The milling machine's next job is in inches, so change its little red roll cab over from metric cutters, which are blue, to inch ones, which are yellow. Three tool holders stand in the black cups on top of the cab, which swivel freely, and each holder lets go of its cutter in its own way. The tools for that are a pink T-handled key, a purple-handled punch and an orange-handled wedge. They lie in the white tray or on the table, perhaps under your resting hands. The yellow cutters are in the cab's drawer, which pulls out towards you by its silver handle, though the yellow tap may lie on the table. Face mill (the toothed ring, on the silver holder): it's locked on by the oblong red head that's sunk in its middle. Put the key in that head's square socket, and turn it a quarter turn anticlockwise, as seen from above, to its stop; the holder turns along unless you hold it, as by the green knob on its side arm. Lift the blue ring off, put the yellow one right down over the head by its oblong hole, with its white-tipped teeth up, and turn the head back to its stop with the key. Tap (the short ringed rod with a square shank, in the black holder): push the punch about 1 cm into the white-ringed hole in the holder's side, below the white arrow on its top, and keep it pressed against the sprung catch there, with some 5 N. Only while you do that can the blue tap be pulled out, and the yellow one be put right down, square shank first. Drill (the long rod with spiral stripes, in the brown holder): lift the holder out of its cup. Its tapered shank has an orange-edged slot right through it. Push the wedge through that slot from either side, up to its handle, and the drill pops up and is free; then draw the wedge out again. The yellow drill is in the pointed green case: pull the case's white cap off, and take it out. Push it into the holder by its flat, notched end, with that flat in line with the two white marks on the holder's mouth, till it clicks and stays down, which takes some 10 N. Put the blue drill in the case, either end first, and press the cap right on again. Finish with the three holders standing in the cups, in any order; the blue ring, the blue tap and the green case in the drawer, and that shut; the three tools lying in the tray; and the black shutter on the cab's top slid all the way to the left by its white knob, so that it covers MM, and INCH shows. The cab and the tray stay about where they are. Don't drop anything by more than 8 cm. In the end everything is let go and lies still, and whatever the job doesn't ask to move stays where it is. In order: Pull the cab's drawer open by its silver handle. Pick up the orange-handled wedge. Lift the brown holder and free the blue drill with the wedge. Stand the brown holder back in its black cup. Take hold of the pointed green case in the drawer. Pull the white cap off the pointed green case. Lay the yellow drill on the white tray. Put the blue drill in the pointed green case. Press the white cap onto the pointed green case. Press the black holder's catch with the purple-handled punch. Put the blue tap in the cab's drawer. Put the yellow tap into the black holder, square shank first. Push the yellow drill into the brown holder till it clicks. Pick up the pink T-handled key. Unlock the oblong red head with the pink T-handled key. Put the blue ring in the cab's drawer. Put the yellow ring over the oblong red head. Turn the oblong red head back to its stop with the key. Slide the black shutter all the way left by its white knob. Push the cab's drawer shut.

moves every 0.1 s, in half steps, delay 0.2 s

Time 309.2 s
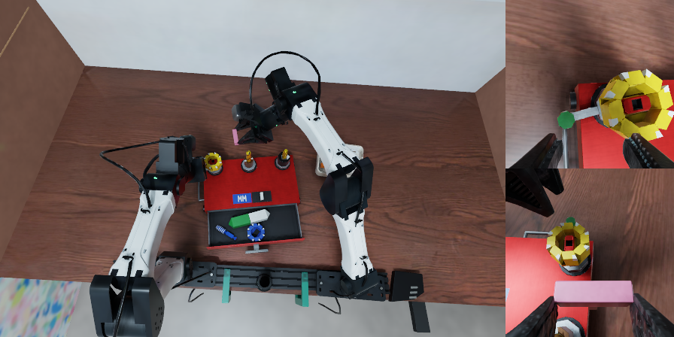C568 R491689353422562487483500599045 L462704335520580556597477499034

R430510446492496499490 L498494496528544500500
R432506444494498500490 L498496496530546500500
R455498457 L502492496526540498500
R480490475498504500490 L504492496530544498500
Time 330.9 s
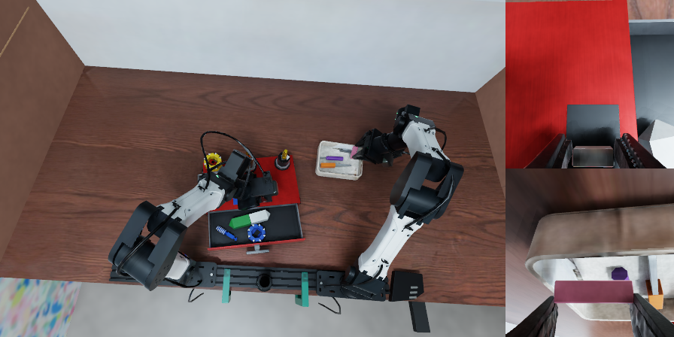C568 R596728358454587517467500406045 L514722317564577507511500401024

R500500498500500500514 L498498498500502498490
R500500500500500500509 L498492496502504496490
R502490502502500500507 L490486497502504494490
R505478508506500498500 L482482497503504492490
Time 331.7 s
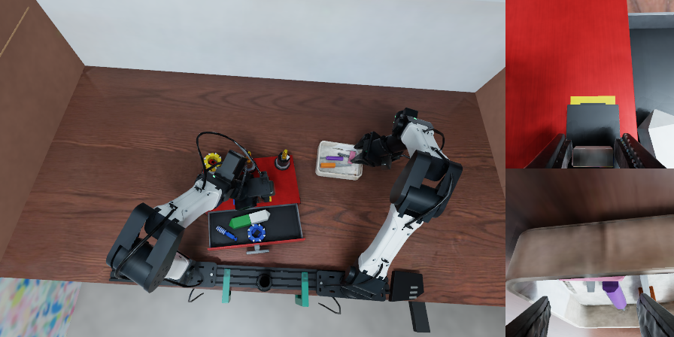C568 R595728357452587514467498406054 L511722317564577507511500401024

R507390520514500493500 L454488495504504496490
R507394516512500495500 L452492495504502496490
R505422510508500495500 L454496495502502498490
R502446504508500495500 L454502495500500500490
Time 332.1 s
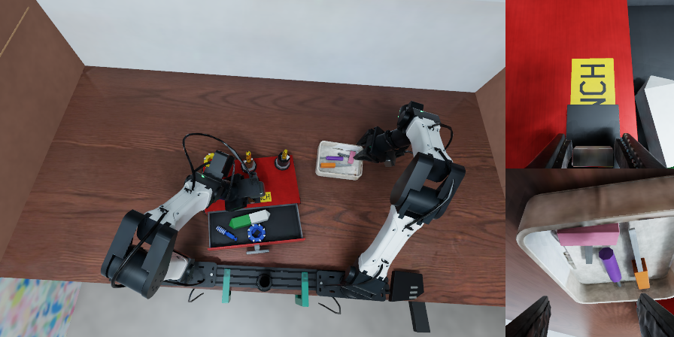C568 R595719357452587513467496406054 L503722316564577507511499401024

R502458506508498495500 L466502496
R502458506510500495500 L478502497
R505458510512500493500 L484502497
R505460512512500493500 L486502497
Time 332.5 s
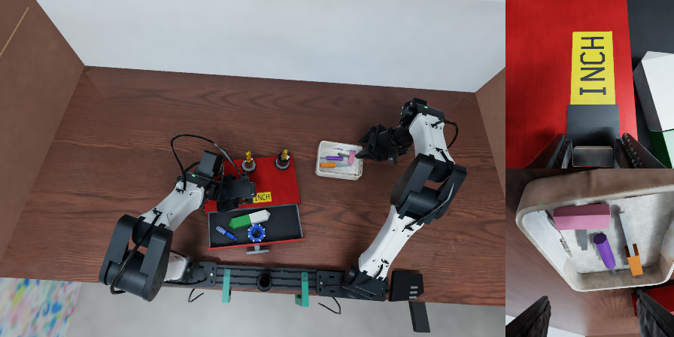C568 R595717356451586511467494406054 L499722316564576507511499401024

R505460512512500495500 L486502497
R505460512512500493500 L486502497
R505462512510500495500 L486502499
R505472510508500495500 L490502499
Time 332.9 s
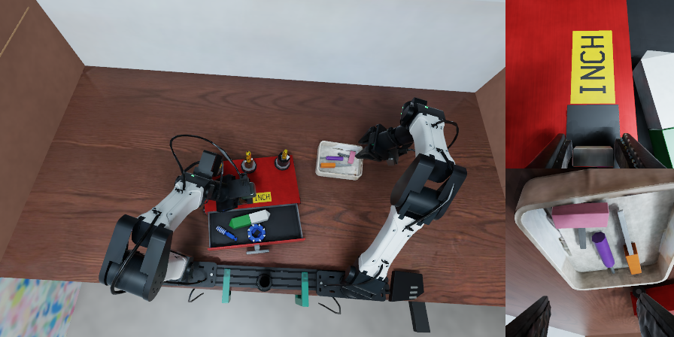C568 R595715356451586513467495406054 L498722316565576507511499401024

R502488506 L490502501
L490502501
L490502501500500502514
L490502501500500502514
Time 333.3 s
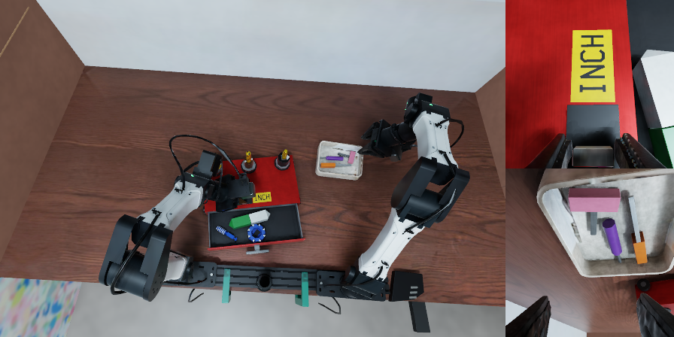C568 R595711357453587516467500406054 L498722316565576506511499401024

L490500501502500502512
L500496504
L504494502
L504494504
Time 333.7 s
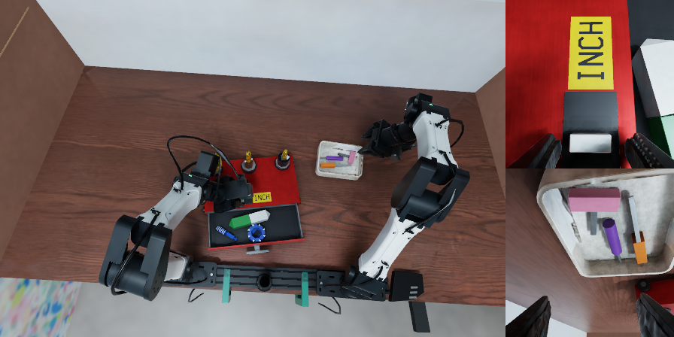C568 R595711357453587516467500406054 L496723315563577506511498401037

L505490510504498500500
L505486516
L509468519508496501500
L513450521510496501500
L518438497508498503500
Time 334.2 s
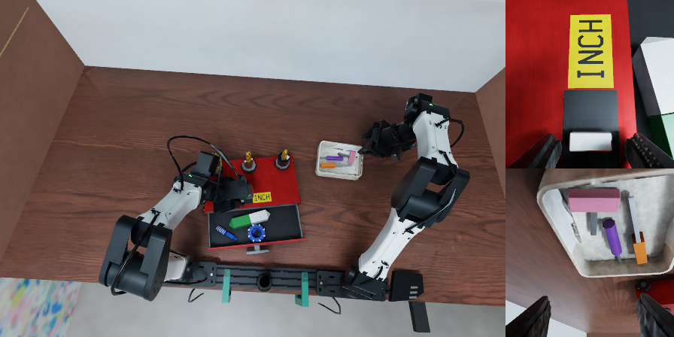C568 R595712357453587516467500405054 L496723315562578506512499401037

L524436470506502506500
L522448465504502506500
L519464457503500510500
L518478445499498514500
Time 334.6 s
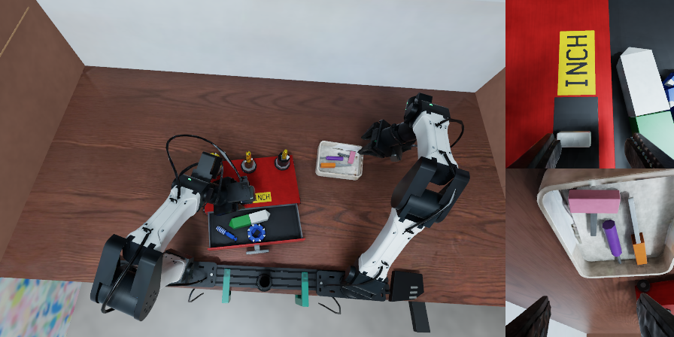C568 R595712357453587516467500405054 L498715310560580507509502400037

L517484429497498516500
L510494443497494514500
L504506440495492518500
L504512432493490520500
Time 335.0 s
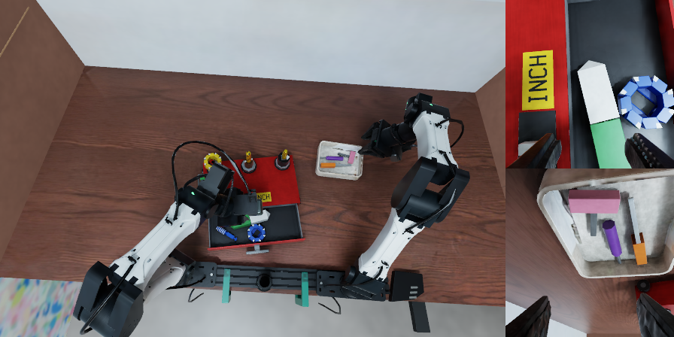C568 R595712357453587516467500405054 L501711299555583506505504400037

L505512420493490522500
L502510442495488518500
L501518448497484520483
L499526450497482522483
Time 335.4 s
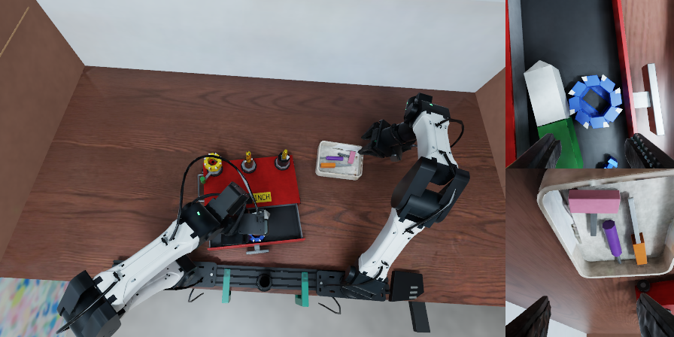C568 R595712357453587516467500405054 L503712286547588503502502400037

L497526448497482522492
L496522462499480518500
L496524476499480514500
L497526484499482510500
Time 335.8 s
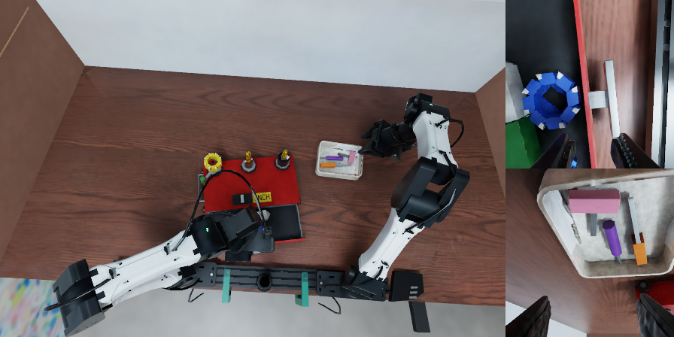C568 R595712357453587516467500405054 L503715277539592502503502400020

L497528490497486508500
L501524492498490506500
L503520492498492504500
L503518490498494504500
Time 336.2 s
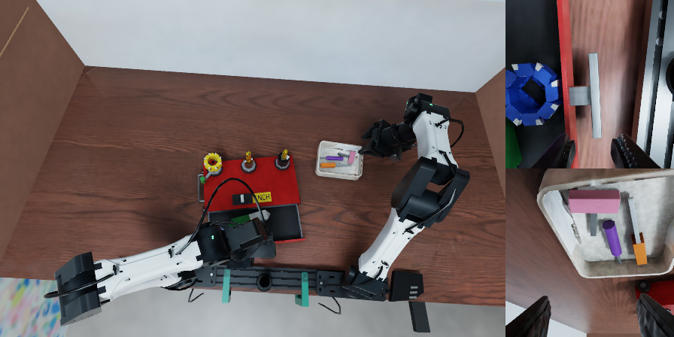C568 R595712357453587516467500405054 L503719274535594503508500400020

L502514494498494504500
L500514500500494502500
L500516504502494500500
L500514504
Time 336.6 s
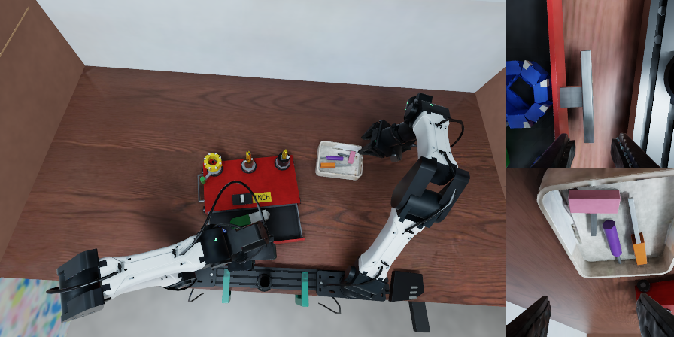C568 R595712357453587516467500405054 L503721273534594502509499400020

L500508504
L500504504
L502502502
hold
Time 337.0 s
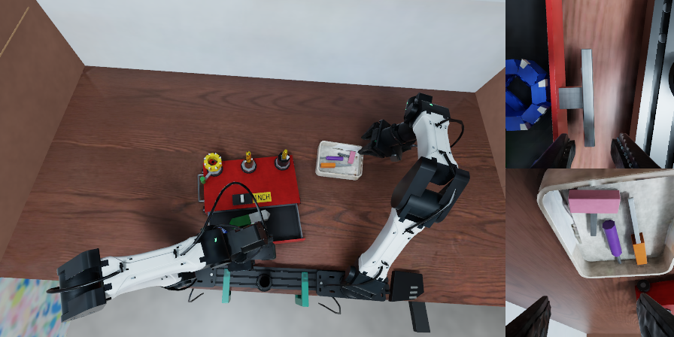C568 R595712357453587516467500405054 L503722273534594502509499400020

L502502504
hold
hold
hold
hold
